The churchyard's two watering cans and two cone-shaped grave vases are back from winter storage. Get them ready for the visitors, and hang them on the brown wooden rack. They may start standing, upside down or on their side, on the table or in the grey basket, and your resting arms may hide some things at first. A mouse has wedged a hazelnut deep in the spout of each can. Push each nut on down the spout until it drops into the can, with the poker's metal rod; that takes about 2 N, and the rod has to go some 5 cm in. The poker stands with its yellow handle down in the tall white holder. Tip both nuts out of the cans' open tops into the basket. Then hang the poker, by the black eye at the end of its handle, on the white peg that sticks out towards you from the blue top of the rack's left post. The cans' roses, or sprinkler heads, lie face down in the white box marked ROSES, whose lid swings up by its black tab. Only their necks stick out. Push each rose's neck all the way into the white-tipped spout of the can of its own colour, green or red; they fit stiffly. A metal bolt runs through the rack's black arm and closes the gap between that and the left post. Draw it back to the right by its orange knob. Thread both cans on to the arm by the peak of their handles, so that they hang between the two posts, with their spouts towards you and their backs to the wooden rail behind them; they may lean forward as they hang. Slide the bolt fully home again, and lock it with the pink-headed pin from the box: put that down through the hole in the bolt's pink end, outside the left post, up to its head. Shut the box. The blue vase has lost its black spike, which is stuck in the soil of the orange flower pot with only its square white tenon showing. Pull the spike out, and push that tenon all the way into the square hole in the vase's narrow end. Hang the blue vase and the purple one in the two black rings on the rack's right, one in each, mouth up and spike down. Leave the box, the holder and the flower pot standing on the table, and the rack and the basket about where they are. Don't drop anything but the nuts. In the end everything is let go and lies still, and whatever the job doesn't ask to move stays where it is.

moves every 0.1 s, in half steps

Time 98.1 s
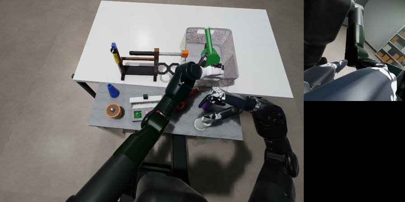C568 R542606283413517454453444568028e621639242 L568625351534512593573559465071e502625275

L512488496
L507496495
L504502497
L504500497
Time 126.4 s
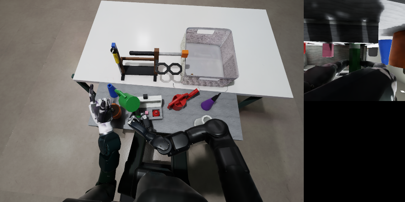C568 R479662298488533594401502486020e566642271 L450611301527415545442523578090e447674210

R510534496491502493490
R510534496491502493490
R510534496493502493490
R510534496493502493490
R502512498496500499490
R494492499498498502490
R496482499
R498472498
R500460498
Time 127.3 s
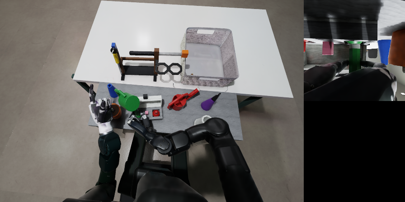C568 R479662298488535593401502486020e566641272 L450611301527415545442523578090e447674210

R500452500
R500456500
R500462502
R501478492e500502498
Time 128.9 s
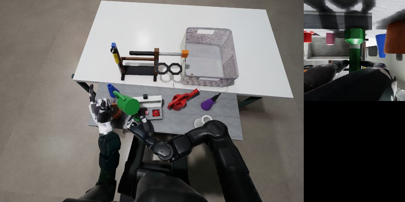C568 R479656292487534593401500486020e566644270 L450611301527415545442523578090e447674210

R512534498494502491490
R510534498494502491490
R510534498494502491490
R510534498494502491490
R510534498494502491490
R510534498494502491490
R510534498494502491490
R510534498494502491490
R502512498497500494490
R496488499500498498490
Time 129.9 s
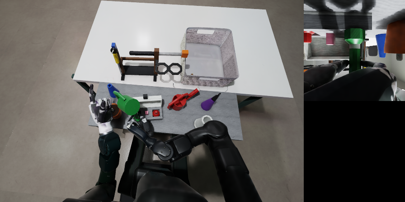C568 R479656292487534593401500486020e566644270 L450611301527415545442523578090e447674210

R496478499
R500468500
R500474500
R498482498
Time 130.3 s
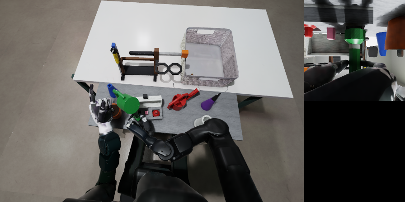C568 R480653292488535593401501487020e565642271 L450611301527415545442523578090e447674210

R498496498
hold
hold
hold
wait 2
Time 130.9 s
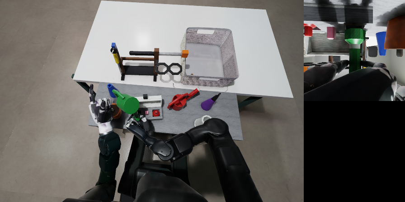C568 R479653292488535593401501486020e565641272 L450611301527415545442523578090e447674210

hold
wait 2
R500468500 L507502503501494508500
R502438500 L513504506501488516500
R498438500 L513504506502492512500
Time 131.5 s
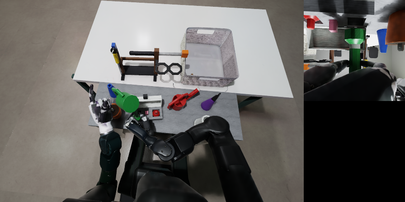C568 R480647292488536593401502487020e564638273 L451612302530417547436519575090e448674210

R503444508491498510490 L517502507503490518460
R512450514476498514490 L524502510505484528460
R520446525471498521490 L529504514505482532463
R525454530470500525490 L531504513505482532485
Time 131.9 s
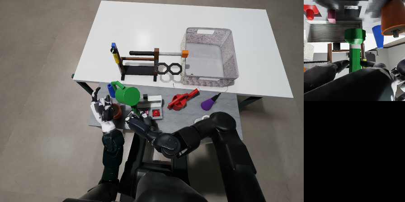C568 R480640293483548586402494483020e567633276 L454613303539422549427506568044e449675211

R528462532466504526490 L529504514505482532494e523502515
R530464532466504526490e551472504 L529504514505482532500e523502516
R528462534466504526490 L527504514505480530500
R531462538467504524490 L527502514505480530500
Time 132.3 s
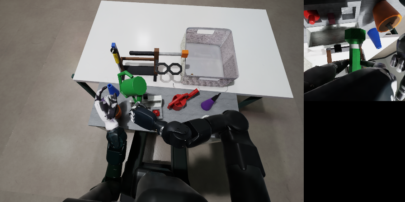C568 R484634296472567569404475485020e576628276 L460614306551433554419482555036e453675214

R531462540467506524490 L527502514505480532500
R531462540466506526490 L525502514505480532500
R531464538466506526490 L525502514505480532500
R531464540465506524490 L527502514507480529500e485498523
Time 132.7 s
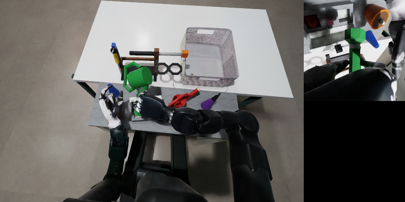C568 R488629300462576553409461491020e583625276 L465615308557443559418464544036e454675216

R531468538465506522490 L527502514507480529500e480498524
R531468538467504522490 L531502513506482534500
R528470532469502519490 L527502514506482534500
R528472534467502520490 L525504514504480534500
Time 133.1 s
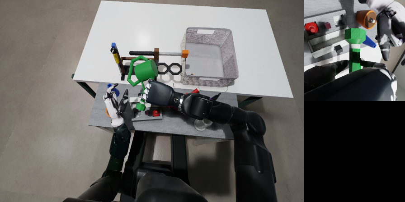C568 R492623304451581533415447504020e588624275 L470616310560453565423444530036e452675219

R528472532467502520490 L525504514504480534500
R528470534467502522490 L525502514505480532500e481496521
R525474530471502519490 L525502514505480532500e481496521
R523478527474502516490 L529502514506482534500
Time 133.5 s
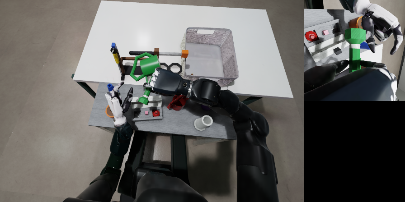C568 R496618309441579513422439516020e590623274 L474617313559466574435426518036e450674222

R520484521480502513490e516486497 L527502514506482534500
R515486518484502511490e514484498 L527502514506480534500
R512492514490502504490 L526502512506480534500
R508494509 L526502512505480532500
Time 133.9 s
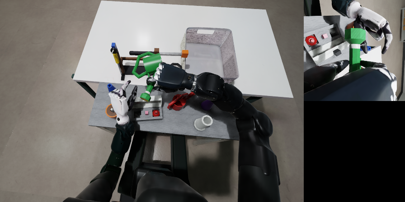C568 R498615312436576504426437524020e592621274 L480619315553479582455411506036e450674225

R505496503 L526502512505480532500
R505498503 L527502514505482532500
R505500503 L525502514502486526500
R503500504 L523500515502488522500
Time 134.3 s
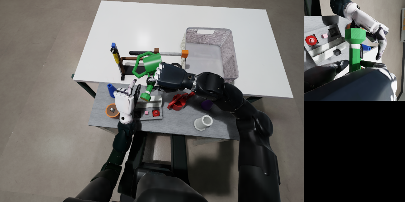C568 R498615312436576504426437524020e592621274 L484620317546487588474403499036e451674227

R505498503e512486498 L519498517502492514500
R503498504e512486498 L515496518501496506500e523498515
R505496505 L511496516e524500512
R505496507 L510494514
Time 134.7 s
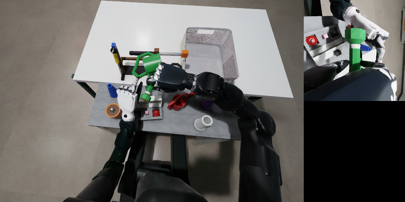C568 R498615311436577503426437523020e592619274 L486620320544489589479402498036e453673229

R505498507 L512496514500500502500
R503498506 L512494514
R503498506 L508496511
R505498505 L505496505
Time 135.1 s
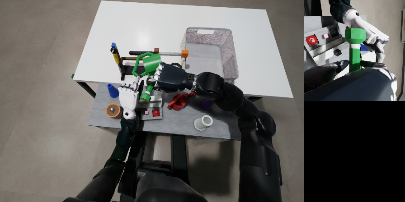C568 R498616311436577503426437523020e593619274 L488619322544489589479402498036e454673231

R503496506e510490498 L502498502
R505498507e510490498
R506496509 L502498502
R506496509 L502498502
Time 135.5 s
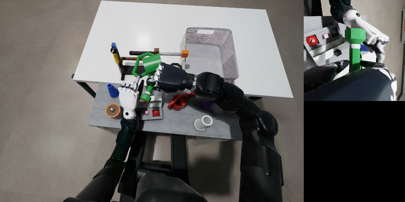C568 R498616311436577503426437523020e593618274 L488619322544489589479402498036e454673231

R503496508 L502496502
R503496508 L502496502
R503496508 L502498502
R505496507
R503498508
R503498506
R503498506
R503498506
R503498506
R503498506
R503498506
R503498506
R503500506
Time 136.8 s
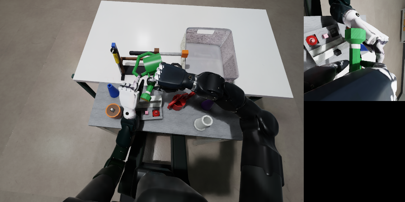C568 R499615311436576503426437523020e594618274 L488619322544489589480402498036e455673232

R501500504
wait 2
L505494505505498503500
L508488513507496505500
L509488515505498503500
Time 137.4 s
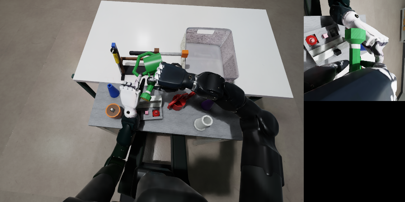C568 R499615312435576503426437524020e594618274 L489618324543488589482402496036e455672234

L505490515
L504494513
L504496512e515498508
L501498506502498498465e515500504
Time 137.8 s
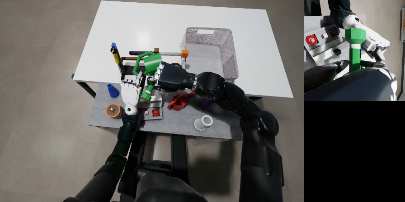C568 R499615312436576503426437524020e594618274 L490617326542488590482402495024e456672236

L500498502502500498465
L500500500500500500493
L502500500500500500493
L500500500500500500493
L500500500
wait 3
R500498500500500502527
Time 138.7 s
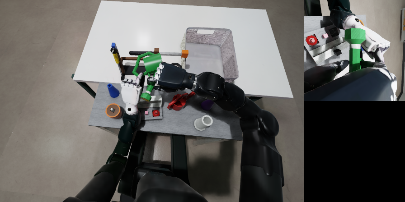C568 R499615312435576503426437524020e594618274 L490617327542487590482402494012e457672236

R500500500500500500527
R500500500500500500517
R502508500500500498506
R502510500
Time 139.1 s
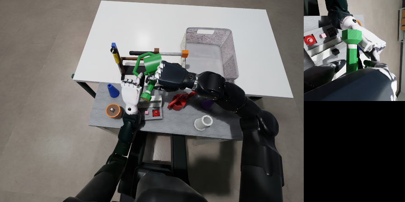C568 R498614312434575504428435523035e594618274 L490618327542488590482402495012e457672236

R502510500
R502510498
R512498498
R524484498
R536472498
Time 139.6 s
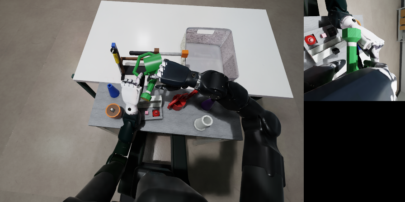C568 R500612312433574504429434524035e595617273 L490618327542488590482402495012e457672236

R542464497
R528480495 L496498503498502511493
R513498494503498493500 L491498506495502521493
R503510491501496494500 L481496509495502533493
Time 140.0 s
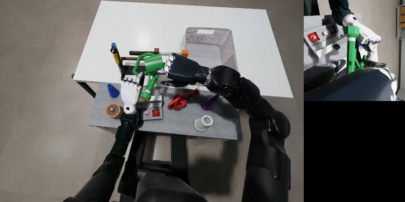C568 R505605313433574506430434526035e598613272 L490618327544492590488401497012e454671237

R500512490499496494500 L478496512496504539493
R501512492499496494500 L474496512497504541493
R499512492499496494500 L472496515497504541493
R499512492499496496500e506488499 L474498514497504541493
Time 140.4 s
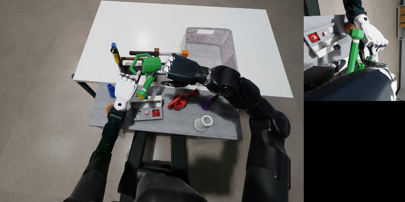C568 R505605313433574506429434526035e598613273 L486619330547509588514401502012e439668241

R501512492499496496500e508488499 L472498515495502541493
R503512495501496494500 L472498515495502541493
R503510495499496494500 L472498515497504541493
R501510492 L472500517497504541493
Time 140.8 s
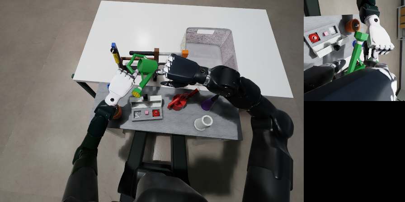C568 R505606313433574505429435526035e599611272 L482621332544528585545411507012e422659247

R501512492 L472500517497504541493e410426535
R501512492 L476502516497504541493e410416535
R501512492 L472504517495502543493
R501512492 L471506519495502541493
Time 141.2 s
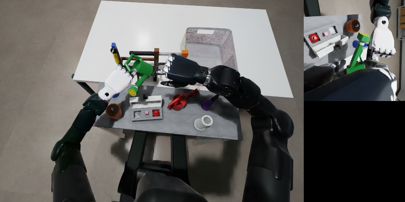C568 R505606313434575505429435525035e599611272 L478623335537544582567427509012e408646252

R501512492 L475506518497504541493
R501508494 L475508518497504541493e442402532
R501506496 L475508518494502539493e444394531
L469508521495502543493
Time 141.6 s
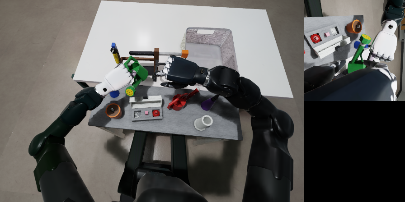C568 R505607312435575504427436525035e599611272 L474628337526557578585449509012e399630258

Re506490497 L471506523497502541493
Re506488499 L475508522496502539493
L477508520498502537493e486418529
L485498517500502522493e485426521
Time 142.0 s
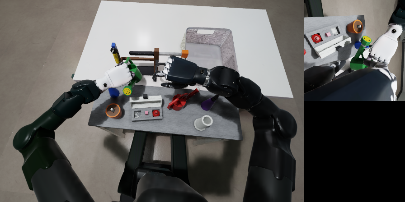C568 R505607312435576504427436525035e600609272 L471632339514565574595471508012e397619262

L483494517501500520493
L486494516501500518493
L490500512500500514493
L492496515501500508493e498456512
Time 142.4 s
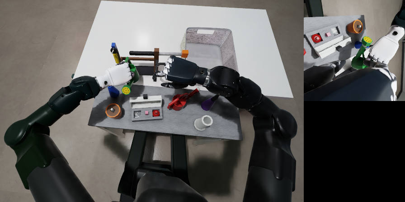C568 R505607312435576504427436525035e600609272 L469634340507568573598482507012e396611265

L493498519501498506493e500450514
L489492522501498508493
L494486523503500506493
L497490519501500504493
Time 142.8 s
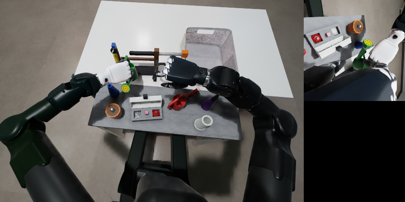C568 R505607312435576504427436524035e600609272 L468634343504568573599487507012e396605267

L498494512e504474510
L501494508e501478506
L499488506
L497484509
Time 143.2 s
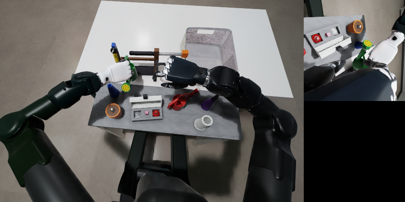C568 R505607312435576504427436524035e600609272 L468635344503569573599489507012e397603269

L497490507
L497492505
L497492505
L497492505
L497492507
L497492507
L497492505
L499492504
L499492504
L497492505
L497492505
L497492505
L497492505
L497492505
L499494504
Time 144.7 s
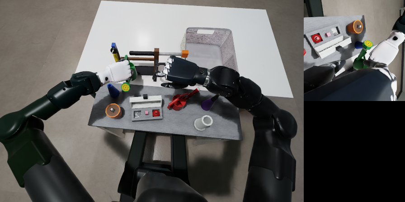C568 R505607312435576504427436524035e600609272 L468634344502568573599489507012e397602269

L501496504
L500496502
L500496502
L502496502
L500496502
L500496502
L499500520499502496493
L498502539497504492493
L499506557
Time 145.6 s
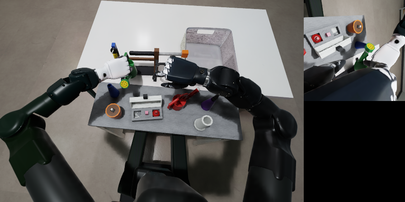C568 R505607312435576504427436524035e600609272 L467634349506569572599485506012e399602271

L506506564e539480542
L513502565e544472545
L513494567
L535488551503502504493
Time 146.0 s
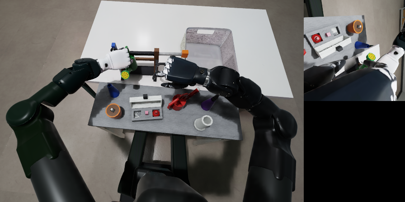C568 R505607312435576504427436524035e600609272 L467635361505569572599485507012e406599278

L555496527501504508493
L572500506500508510493e546472535
L575500498500508512493e546464533
L569494499502508514493
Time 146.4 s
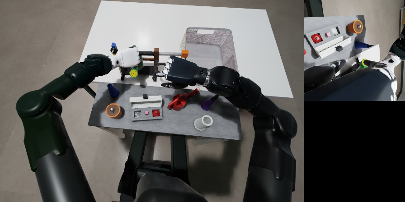C568 R505607312435576504427436524035e600609272 L476636363503570571600492504012e413596283

L565488499502508510493
L552494497501506506493
L542498497499504506493e531470517
L532502497499502506493e529466514
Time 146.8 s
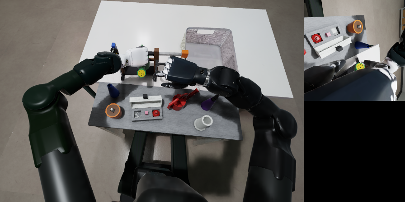C568 R505607312435576504427436524035e600609272 L487635362502570571600496500012e420593287

L527496502503504508493
L527492502503504504493
L522498500
L516506499503504504493e517480507
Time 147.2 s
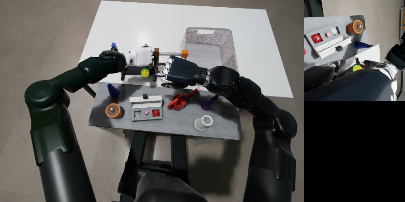C568 R505607312435576504427436524035e600609272 L491635362503570572600498498012e423590289

L510514500503504504493e517480507
L511512502505506503493
L509504503
L506502501
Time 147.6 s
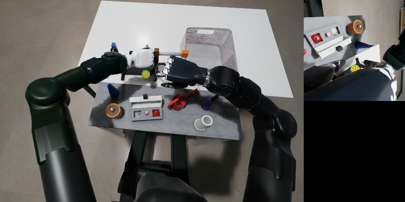C568 R505607312435576504427436524035e600609272 L492636362504569573600499496012e425588289

hold
hold
hold
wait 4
L500500500500500500528
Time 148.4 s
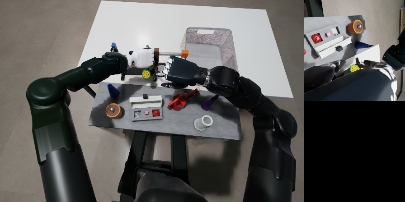C568 R505607312435576504427436524036e600609272 L493637362504568573600499495013e425588289

L500500500500500500528
L500500500500500500516
L498504498500500500505
hold
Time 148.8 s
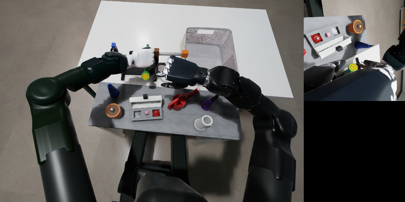C568 R505607312435576504427436524036e600609272 L493636363504568574600499496027e425588289

L498504498
hold
L498494488
L498482478
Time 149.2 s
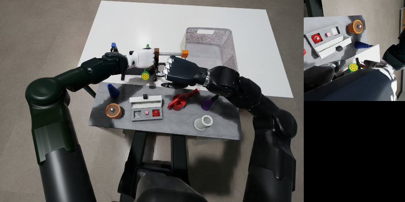C568 R505607312435576504427436524036e600609272 L493636361505568573600499495027e424587289

L495470468
L493460467
L471462462498500500500e463454474
L449470460e452454465
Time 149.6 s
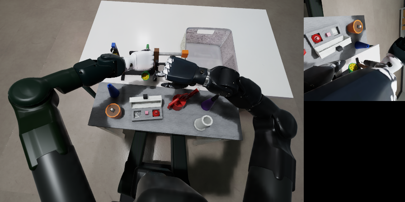C568 R505607312435576504427436524036e600609272 L493631355505569573600499494027e420583286

L436478454498500502500
L439482447496502501500
L444486444
L455494438496504501500
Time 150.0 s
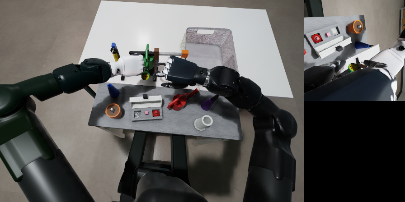C568 R505607312435576504427436524036e600609272 L482626344507569572600499492027e408577278

L466502429494506503500
L472508428494506503500
L489516431495506505500
L505524434495508507500e492486487
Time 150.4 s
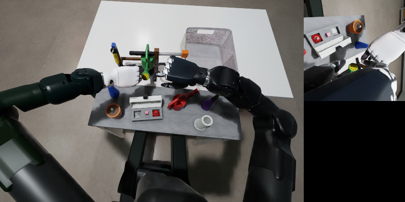C568 R505607312435576504427436524036e600609272 L479628330510572569599500486027e402574272

L518528434495510507500e499490496
L531530442495510507500
L544530450497508505500
L549534451497510505500
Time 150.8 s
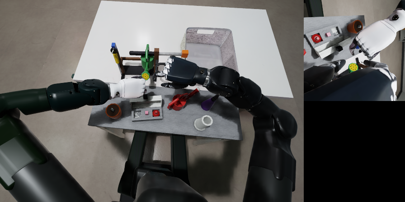C568 R505607312435576504427436524036e600609272 L486632320511573567598503481027e404574273

L555540450495510505500
L555544454492508503500
L560544456492508503500
L560544458492508503500
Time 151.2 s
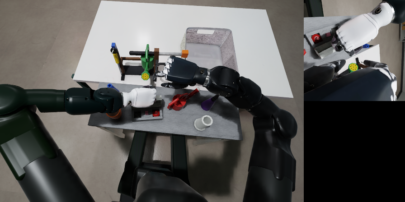C568 R505607312435576504427436524036e600609272 L495638314513575565597504476027e409578279

L562546459490508504500
L561546462490506502500
L563546463492506501500e553550536
L561546466492506501500e552554534
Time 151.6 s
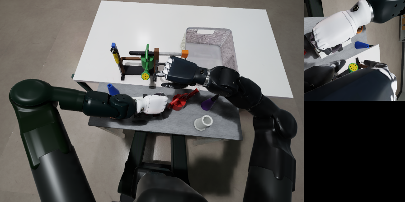C568 R505607312435576504427436524036e600609272 L508646307514578561596504472027e420585287

L560542468492506501500
L535526480494504501500
L528522487
L525524494
